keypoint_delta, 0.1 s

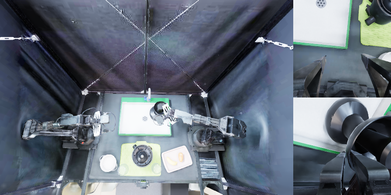R 172 976 334, -18 93 32, -46 -37 81, 7. L -234 875 213, 53 85 8, 15 0 -99, 62. Camera 1141, 2 90 44, 100 -3 0

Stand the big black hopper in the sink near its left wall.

R498498499496497505502501495 L500500500499500504501500496
